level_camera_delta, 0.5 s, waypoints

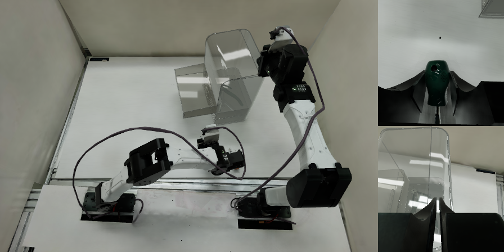R 248 568 575, -17 24 95, 98 0 18, 4. L 61 873 366, -21 54 82, 97 2 23, 34. Camera 913, -1 88 47, 100 1 0

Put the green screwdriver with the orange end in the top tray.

R513470393499499500540 L493361536500513508483
